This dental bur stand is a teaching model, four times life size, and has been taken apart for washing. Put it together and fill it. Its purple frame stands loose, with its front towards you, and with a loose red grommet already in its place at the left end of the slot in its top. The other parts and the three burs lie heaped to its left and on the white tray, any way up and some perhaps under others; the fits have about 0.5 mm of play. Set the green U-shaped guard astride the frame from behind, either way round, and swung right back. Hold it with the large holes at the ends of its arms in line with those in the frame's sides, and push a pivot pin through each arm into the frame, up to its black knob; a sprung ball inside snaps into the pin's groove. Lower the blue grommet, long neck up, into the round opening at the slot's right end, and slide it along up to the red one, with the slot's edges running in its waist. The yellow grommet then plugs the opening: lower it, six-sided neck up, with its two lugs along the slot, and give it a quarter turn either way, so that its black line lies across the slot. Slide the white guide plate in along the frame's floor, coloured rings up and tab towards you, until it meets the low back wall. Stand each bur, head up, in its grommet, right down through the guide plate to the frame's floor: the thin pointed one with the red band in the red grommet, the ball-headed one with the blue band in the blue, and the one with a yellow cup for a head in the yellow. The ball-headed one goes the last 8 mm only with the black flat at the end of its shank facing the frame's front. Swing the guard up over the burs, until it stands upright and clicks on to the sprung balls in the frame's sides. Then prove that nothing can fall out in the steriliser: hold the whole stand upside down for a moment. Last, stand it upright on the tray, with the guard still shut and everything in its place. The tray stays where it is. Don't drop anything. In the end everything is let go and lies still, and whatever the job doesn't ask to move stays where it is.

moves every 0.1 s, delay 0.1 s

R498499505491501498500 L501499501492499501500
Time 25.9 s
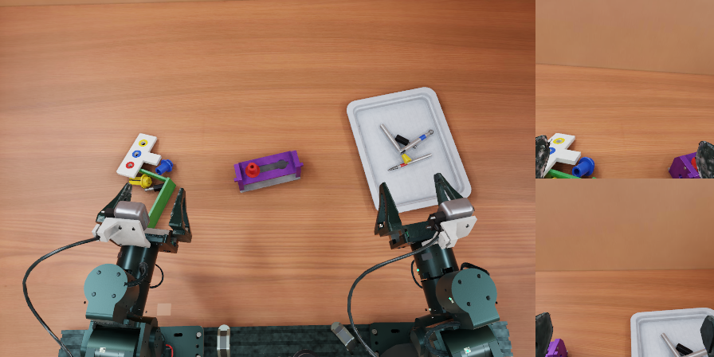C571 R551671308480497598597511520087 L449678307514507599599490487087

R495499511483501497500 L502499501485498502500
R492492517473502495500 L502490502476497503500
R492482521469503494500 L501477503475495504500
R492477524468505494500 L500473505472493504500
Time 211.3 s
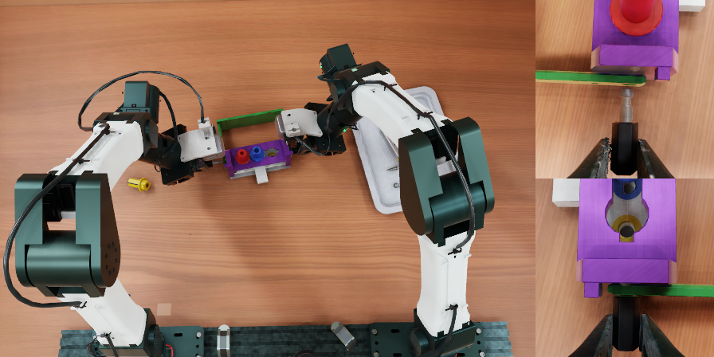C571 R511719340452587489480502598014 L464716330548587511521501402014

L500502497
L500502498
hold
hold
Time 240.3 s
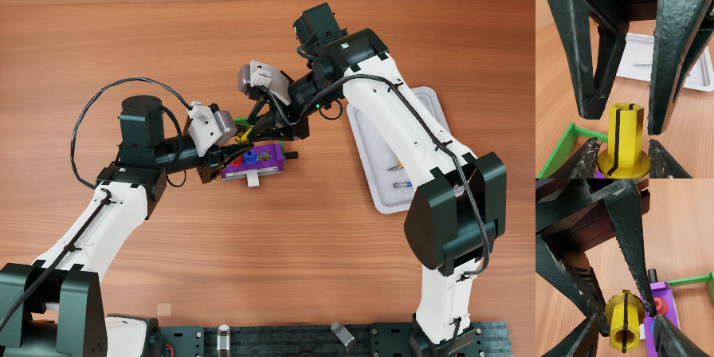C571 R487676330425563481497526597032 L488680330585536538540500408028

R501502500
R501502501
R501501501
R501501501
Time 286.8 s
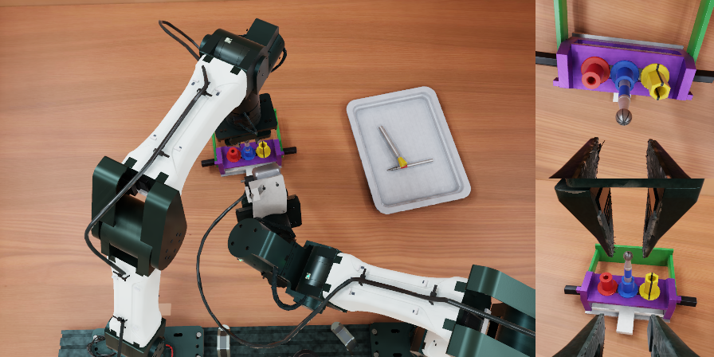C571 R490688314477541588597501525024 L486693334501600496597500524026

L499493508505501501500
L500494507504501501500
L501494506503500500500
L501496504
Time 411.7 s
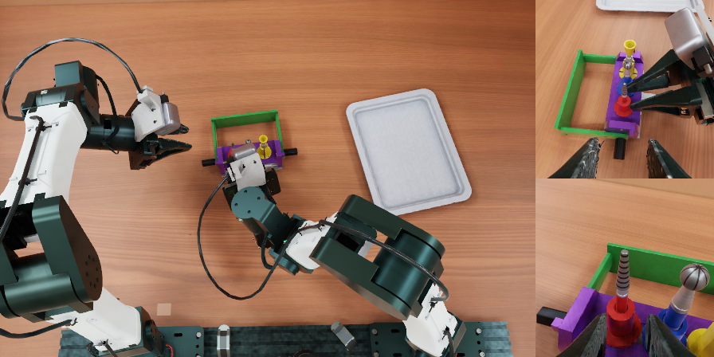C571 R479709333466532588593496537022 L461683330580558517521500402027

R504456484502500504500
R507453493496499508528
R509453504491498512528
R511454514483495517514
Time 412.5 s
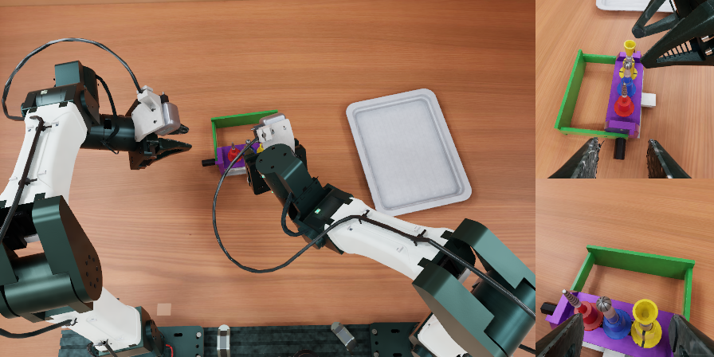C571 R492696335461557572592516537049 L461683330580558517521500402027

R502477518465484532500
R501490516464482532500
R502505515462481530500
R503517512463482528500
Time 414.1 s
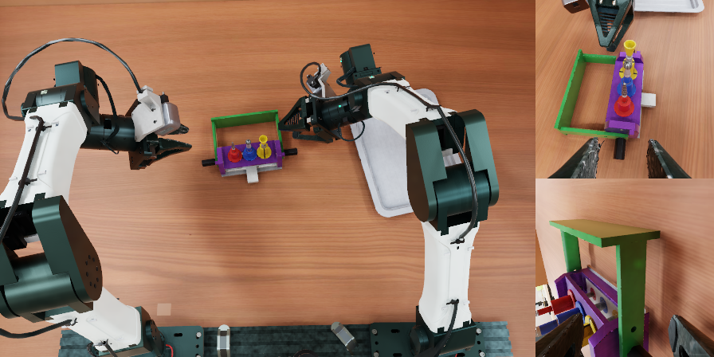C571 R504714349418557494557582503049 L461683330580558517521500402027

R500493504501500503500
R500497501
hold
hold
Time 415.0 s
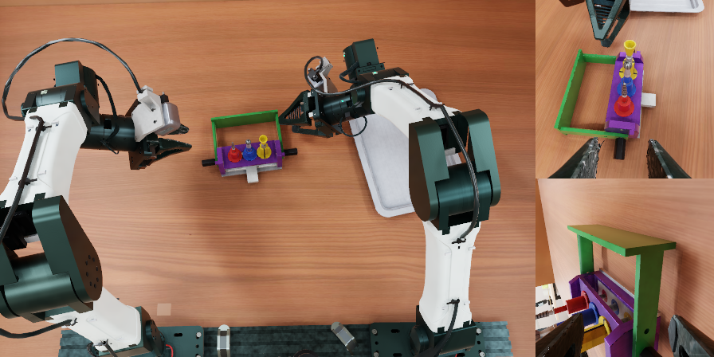C571 R503711351416554495554584506049 L461683330580558517521500402027

R491512499
R492509499
R491508499
R490509498499499500500
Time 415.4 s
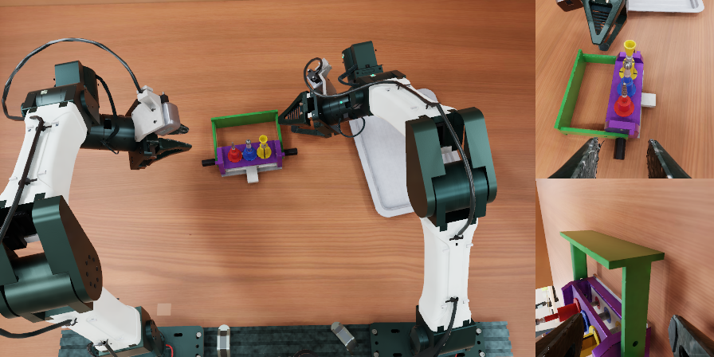C571 R503714352416554496553584506049 L461683330580558517521500402027

R488510498
R489508497
R490505497
R492502498
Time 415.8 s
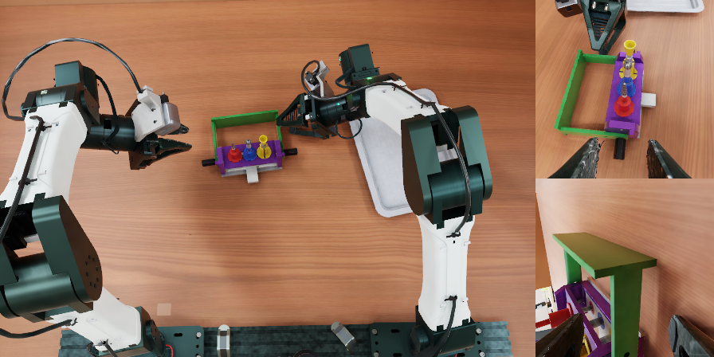C571 R502717352416553496553584506049 L461683330580558517521500402027

R492501498
R492501497
R492501497
R494501498
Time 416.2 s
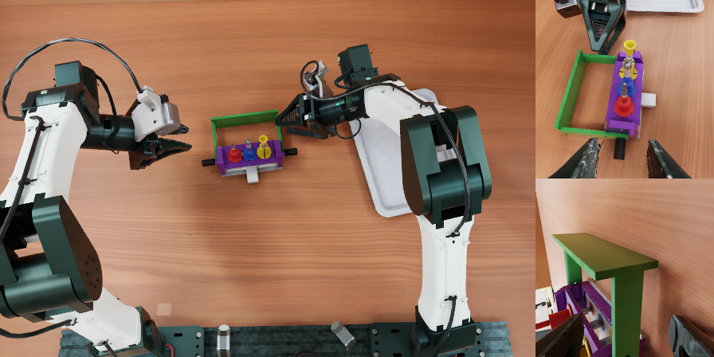C571 R501717352416553496553585506049 L461683330580558517521500402027

R497501499
hold
hold
hold
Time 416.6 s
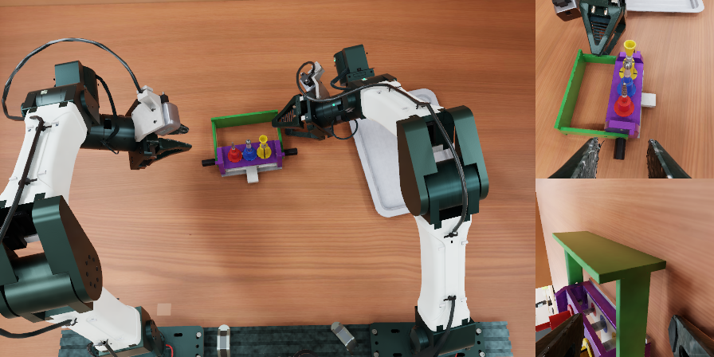C571 R500717351416553495553585505049 L461683330580558517521500402027

R497500500
R493500499
R490500499
R489501497
R490502498
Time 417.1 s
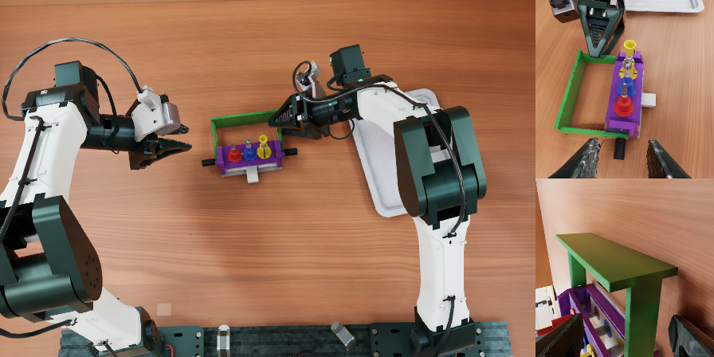C571 R498716351415553495552585506049 L461683330580558517521500402027

R492502498
R495503498
R498503498
R501497497504497504500
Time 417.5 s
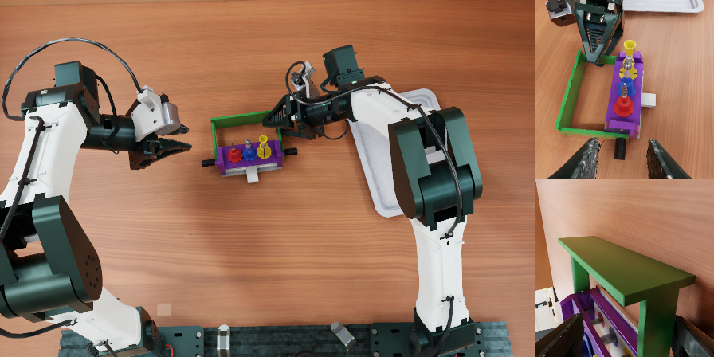C571 R495716352415553495553585506049 L461683330580558517521500402027

R503492496509493509500
R505490493513488514494
R507490489515485517494
R508490487517482519491
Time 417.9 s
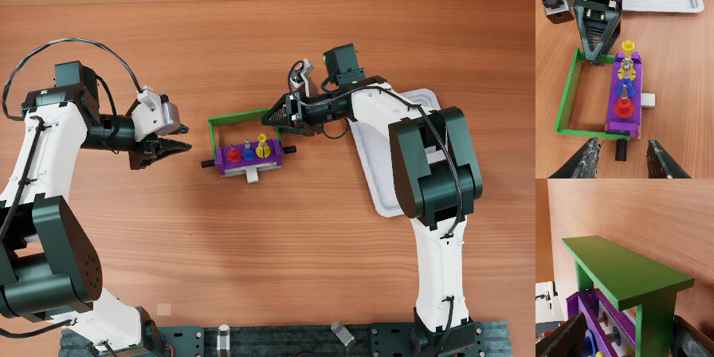C571 R495714352412546494545588519045 L461683330580558517521500402027

R508489488519481519494
R507487490522480519491
R505483494526479519493
R504482496530479519491
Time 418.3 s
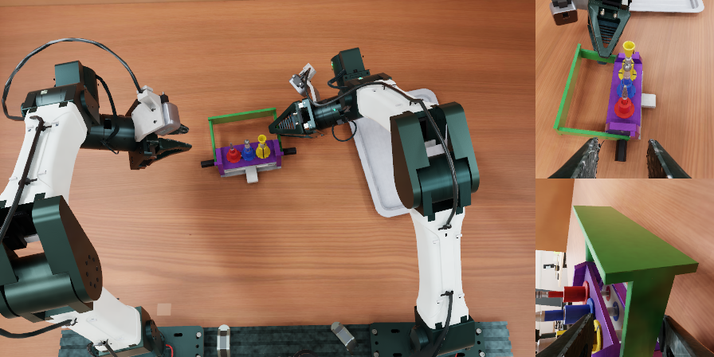C571 R497714348409537483530590531035 L461683330580558517521500402027

R503483498534479520494
R503486499536479519494
R503487501538480518500
R502490503536484517500
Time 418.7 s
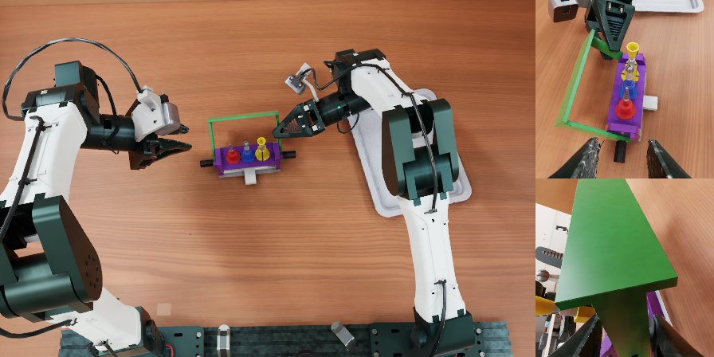C571 R498711345410529467511588547027 L461683330580558517521500402027

R501492502532487514500
R501495502523492510500
R502497502515496507500
R503498502508498504500
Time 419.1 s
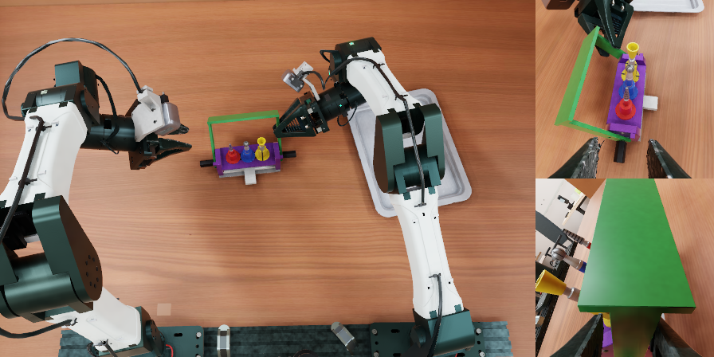C571 R498709345411527462494574567026 L461683330580558517521500402027

R504499501504499503500
R504499500
R503499500
R502499500
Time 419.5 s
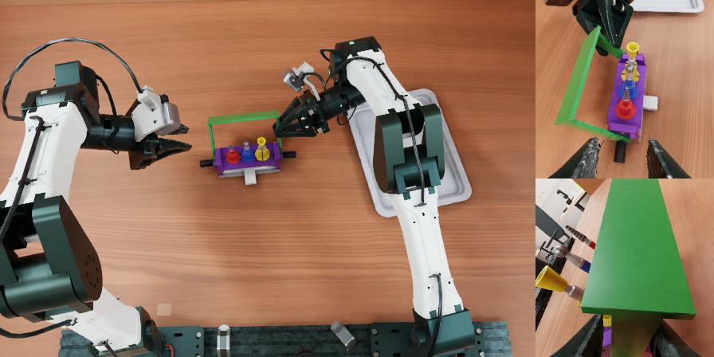C571 R498709345411527462491569571026 L461683330580558517521500402027

hold
hold
hold
hold
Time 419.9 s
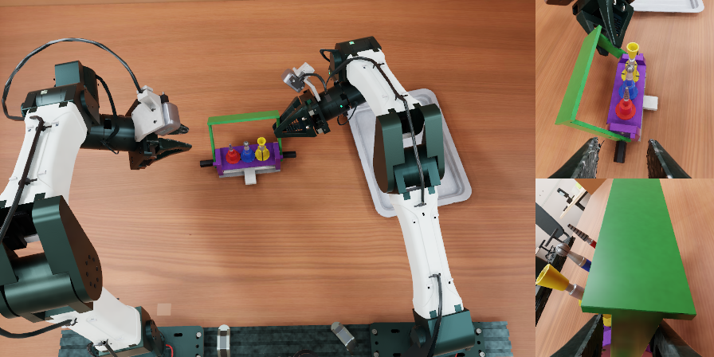C571 R498708345411527462490569572026 L461683330580558517521500402027

hold
R501500500499501500474
R501500500499501500474
R502501500499500499481
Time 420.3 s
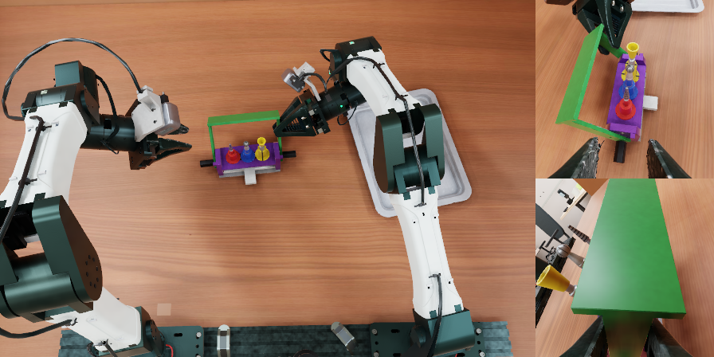C571 R498708345411526463490569572020 L461683330580558517521500402027

R501500500499500499481
R501500500500500499481
hold
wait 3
R500499497506500500490
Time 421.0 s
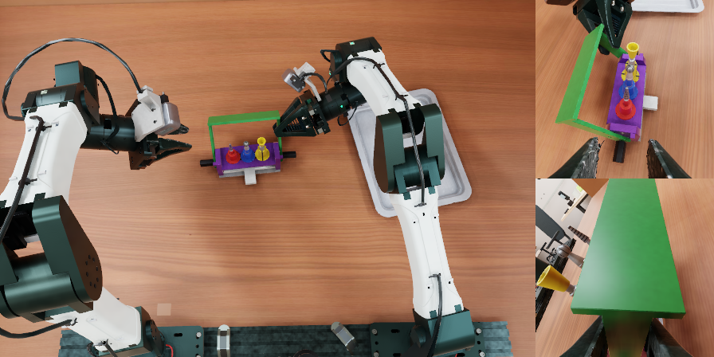C571 R498708345411526463490570571020 L461683330580558517521500402027

R499498495513501500490
R499495492518500499490
R499495490520498498490
R499497490520498498490
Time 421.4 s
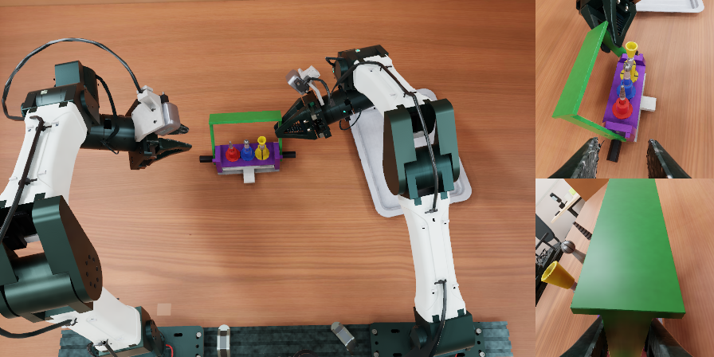C571 R498707344409526469491561579020 L461683330580558517521500402027

R499497490521497497490
R499498490521498497490
R499498490521498497490
R499498490521498496490
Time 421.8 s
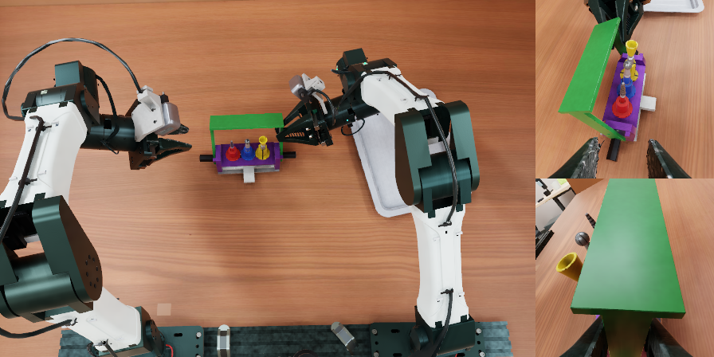C571 R499706342407529476490543590020 L461683330580558517521500402027

R499499490521498496490
R499499490521499496490
R499500490521499496490
R499500490520500496490
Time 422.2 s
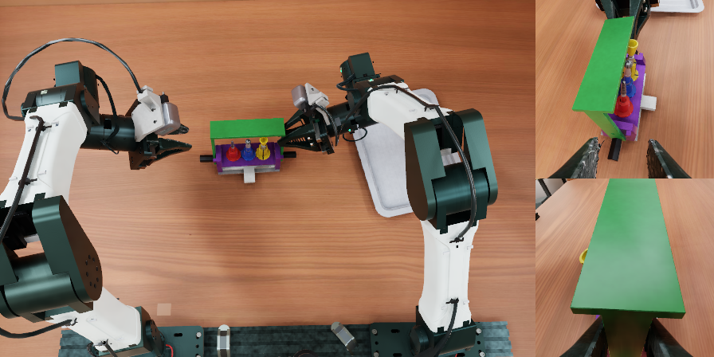C571 R499705339407532484490520598020 L461683330580558517521500402027

R499501491520500496490
R499501492517500496490
R499502493515500496490
R499502495510500496490
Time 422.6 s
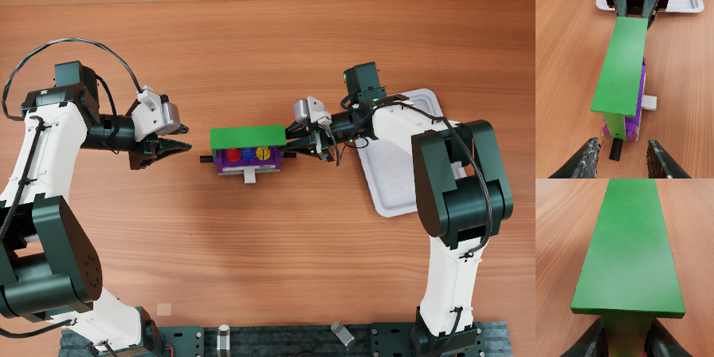C571 R500705337406533490490501599020 L461683330580558517521500402027

R499502497506500496490
R499502499504500496490
R498501499504500496490
R498501499504500496490
R498502499504500496490
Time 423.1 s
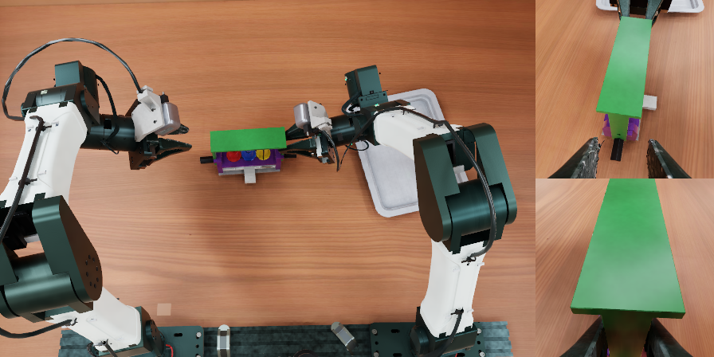C571 R500705336406534491490498599020 L461683330580558517521500402027

R499502499503500496490
R500501500502500498490
R500501500
hold
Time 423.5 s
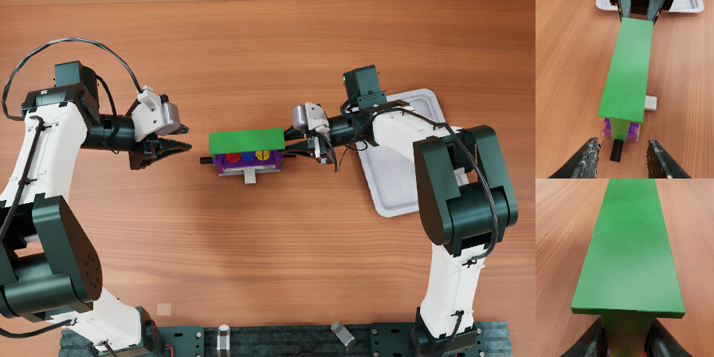C571 R499705336407536491489496599020 L461683330580558517521500402027

hold
hold
hold
R500501500500500500540
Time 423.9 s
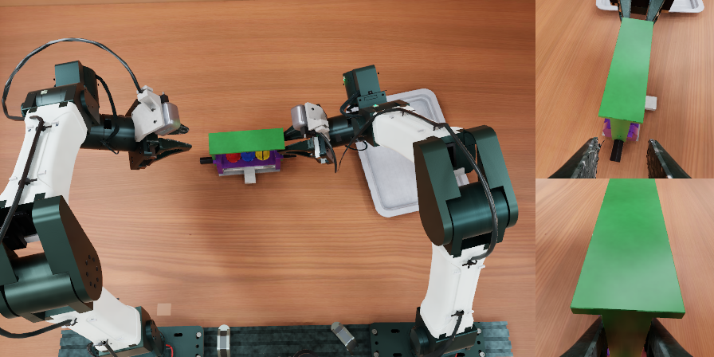C571 R499705336407536492489496599020 L461683330580558517521500402027

R500501500500500500540
R500499500500500500540
R498494500500499503513
R498493500499499503507
